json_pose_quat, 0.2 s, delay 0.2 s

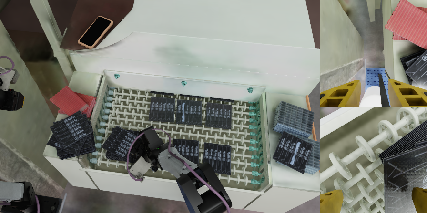R 243 -69 157, 22 43 -88, 33 81 48, 75. L 273 361 418, 44 1 -90, 0 -100 -1, 29. Camera -147 -201 1213, 51 8 -86, 15 -99 0
{"right": {"position": [0.243, -0.069, 0.157], "rotation": [0.067, 0.190, 0.950, 0.238], "gripper": 0.075}, "left": {"position": [0.273, 0.361, 0.418], "rotation": [0.005, -0.974, -0.001, -0.228], "gripper": 0.029}}

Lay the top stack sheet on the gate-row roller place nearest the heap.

{"right": {"position": [0.247, -0.056, 0.169], "rotation": [0.075, 0.189, 0.937, 0.283], "gripper": 0.009}, "left": {"rotation": [0.005, -0.973, -0.001, -0.229], "gripper": 0.030}}
